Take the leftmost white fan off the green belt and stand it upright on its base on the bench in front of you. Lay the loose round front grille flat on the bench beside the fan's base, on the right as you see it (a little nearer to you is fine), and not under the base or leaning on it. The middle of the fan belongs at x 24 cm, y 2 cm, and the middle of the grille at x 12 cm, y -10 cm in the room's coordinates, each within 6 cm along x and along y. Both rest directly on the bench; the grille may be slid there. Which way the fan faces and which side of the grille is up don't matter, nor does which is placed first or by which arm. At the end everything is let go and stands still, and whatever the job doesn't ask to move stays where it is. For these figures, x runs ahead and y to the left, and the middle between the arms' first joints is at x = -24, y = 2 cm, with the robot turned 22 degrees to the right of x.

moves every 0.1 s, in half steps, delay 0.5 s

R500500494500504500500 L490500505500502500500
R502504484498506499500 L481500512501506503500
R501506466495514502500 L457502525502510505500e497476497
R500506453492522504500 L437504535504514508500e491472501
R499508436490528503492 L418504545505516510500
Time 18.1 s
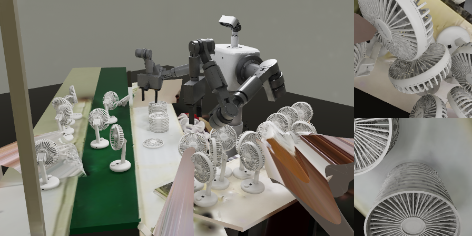C520 R455672806498600497412500547094e468648859 L522632608504600499538500593094e552612575

R500510422488536504492 L402506554506520513500
R501512409487540506491 L396506559506522513500
R499512402485544505493 L394506560504522512500
R499514400485546505492 L392506559504522514494
R501518403487546506494 L392506559505522515494
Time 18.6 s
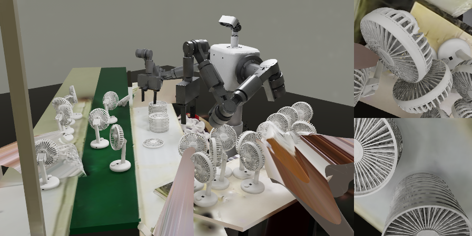C520 R454672799495600494420500560091e468649853 L511634613500600501545499589094e549610577

R502518411492550499500 L394506560506522513500e454508569
R502518422497554490500 L396506559506522513500e455506573
R502520424498556487500 L392506564506522513500
R503522425498556487500 L393504562506522513500
R503524425498556489500 L393502562506524513495
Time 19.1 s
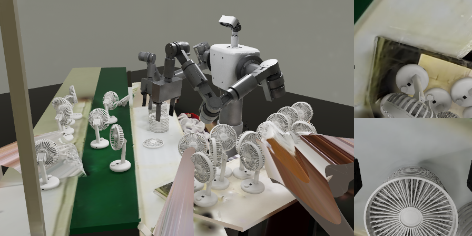C520 R452674776485598486452505588078e470654836 L483636627489599507562502578090e538610590

R504524423498556489500 L394504560506522513495e466478573
R504522429498550489500 L398506559505522515500e469480576
R504522434498546489500 L398508561505524515500
R504518446499538491500 L423522545503516510500
R503514456498530493500 L447534530502506505500
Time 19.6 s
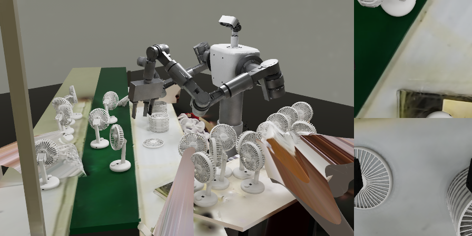C520 R451680755487599491511510599077e475656813 L452639644479596516578506562086e527607608

R504510472497518497500e523504464 L473532516
R505508480499510497500e523506472 L489522507
R507506487 L497510503
R505504493 L499500504
R503504497 L499496504
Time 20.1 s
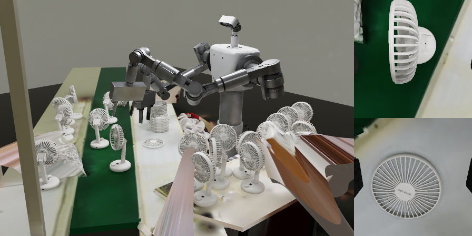C520 R450684740493600495551508585077e480655798 L430645655473593523586512550084e521602622

R503502497 L497496501
R504502495 L497496501
R504504495 L499496502
R503502499
hold
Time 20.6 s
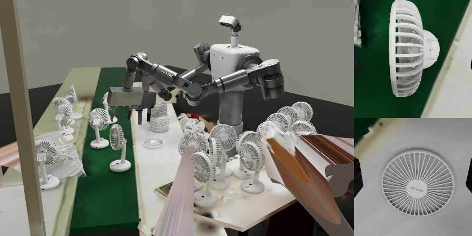C520 R450685738493600495555508583077e483656794 L428649656473593524586512550084e521604624

hold
R500512500 L496510499503502503500
R497520501503500499500 L492522497505502504500
R495542502503500497500 L491538497506500502500
R492560504504498495500 L490546499506500502500
R491572507506498494500 L492548499
R490574505506500496500 L494546500
R492568506504500495500e521520501 L493544502
R494556504504498495500e518516496 L493540502
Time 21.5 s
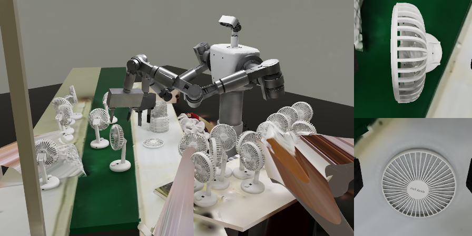C520 R450689737494600495555508583077e484657795 L427652656471592527586513549084e521607623

R499542502 L497524501500500500460
R499528502 L500508500500500500460
R499524502 L499502502500500500460
R500524500 L499500502500500500460
R500520500 L500500500500500500460
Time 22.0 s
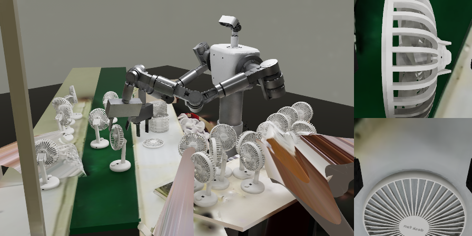C520 R447707739499600500555501584077e487662796 L425664656471591528586513550084e522613623

R500518500 L500500500500500500460
R502510501 L500496500500500500460
L503490499
L508468501
L511450500
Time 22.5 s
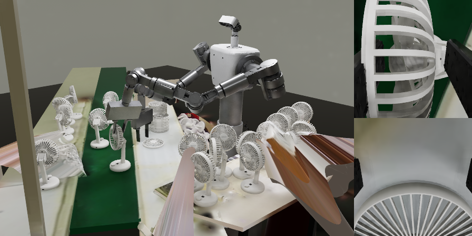C520 R447713739499600500554501584077e489664797 L425666656471591528586512549044e522614623

L509454499
L507468498
L504486499
Re507502492 L500496500
Re507502492
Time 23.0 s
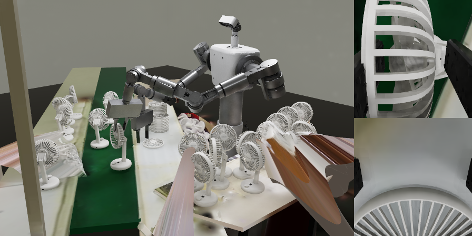C520 R447715739500600500554500584077e489665797 L426662656471592527586512549044e522613623

hold
hold
hold
R506500496 L508498503502508501490
R514500490 L516498503502516501490
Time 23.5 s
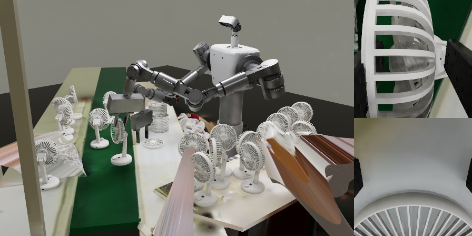C520 R447715739499600500554500584077e490665797 L427656656471592527586512549044e522610621

R522500485 L532500505500532500490
R528500482500502500500 L549500507500546500490
R533500478 L561498509500556500490
R541500474 L569498510500564500490
R552500468 L571496510500566500490
R560500462 L571496508501566498490
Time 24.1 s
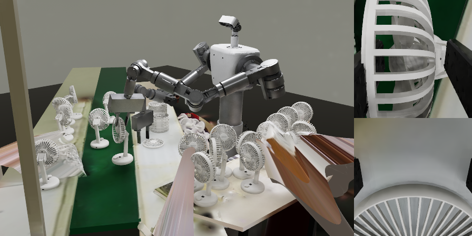C520 R449715738500600500554500584077e491665795 L430656656474591531591513540044e522610620

R564500457 L571496508501566498490
R562500456 L569496510500568500490e493492519
R559500459 L573498511500568500490e493498521
R558500463e517500481 L574498512500566500490
R546500472e506498489 L574500507500566500490
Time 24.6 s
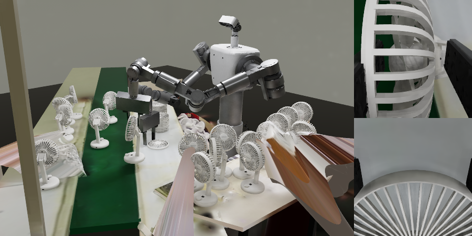C520 R461715730500600500555500583077e498667790 L449655659497591541597513478044e523609617

R533500478 L576500508498568499490
R526498482 L576500508498568499490
R522498485 L578500508501568498490
R512500491 L572502506501566498490
Re488496504 L568504507500566500490e499530521
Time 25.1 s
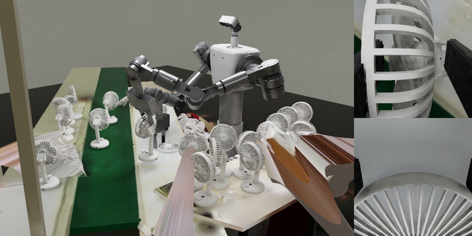C520 R476716721500600501556500583077e505668784 L468655661522591535564514424044e522608620

Re482494509 L555514507498550499490e501536515
R495498502 L540524506498532499490
L520532503500516500490
L506536500
L503530499
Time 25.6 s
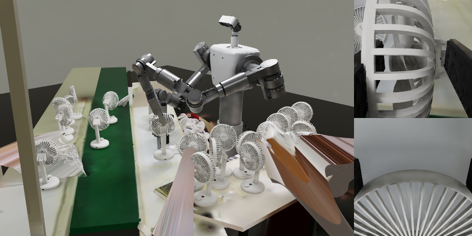C520 R482716717500600500555500583077e506668782 L488654663538591514505513401044e522612623

L502520501
Re485494507 L500516500
Re483494507 L500516500
L501510498
hold
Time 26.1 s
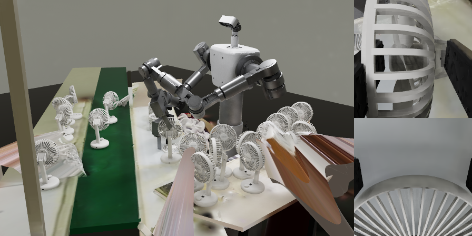C520 R481715717500600501555500583077e504668783 L493661664540591508491513401044e523619624

hold
hold
R492496504 L500500500500500500540
R483492511 L500500500500500500540
R478466515 L500500500500500500530
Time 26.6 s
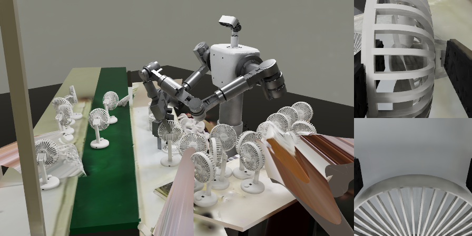C520 R481715717500600500555500583077e503667784 L493665664540591508491513401044e523621624

R475442517 L500500500500500500506
R474428512 L500498500
R479426512
R487448508 L492482499
R492466506 L486466497
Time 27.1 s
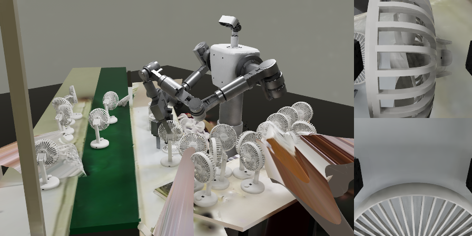C520 R479714719499600501555500583077e501666785 L493665664540591508491513401080e523621624

R497486503 L479446495
L472432494
L476426496
L482426498
L489446500
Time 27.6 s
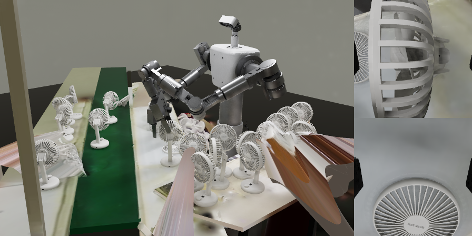C520 R474698722499600501555500583077e494659783 L492662664540591508491513401083e523618625

L496468501
L498486499
L498496499
hold
hold
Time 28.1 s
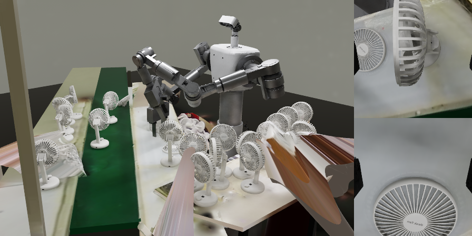C520 R473697722499600501555500583077e494659783 L486644663539592508491513401083e519603628

hold
hold
hold
hold
hold
